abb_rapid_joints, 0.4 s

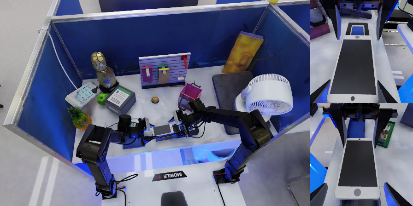R joints 22 97 49 -14 -54 -59, 264 -47 92, -6 85 -52, 100 7 1, 74. L joints -19 101 32 28 62 38, 261 50 71, 4 -95 -30, -100 -5 0, 58. Camera -131 96 939, 56 -7 -83, -12 -99 0
T_ROB_R: MoveAbsJ [21.7,97.1,49.1,-14.4,-54.0,-58.7], vmax, fine, tool0;
T_ROB_R: g_MoveTo 73.6;
T_ROB_L: MoveAbsJ [-19.5,101.1,32.4,27.8,61.5,38.3], vmax, fine, tool0;
T_ROB_L: g_MoveTo 58.0;

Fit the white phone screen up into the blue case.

T_ROB_R: MoveAbsJ [23.0,99.2,48.3,-9.3,-53.4,-55.6], vmax, fine, tool0;
T_ROB_R: g_MoveTo 74.2;
T_ROB_L: g_MoveTo 16.7;
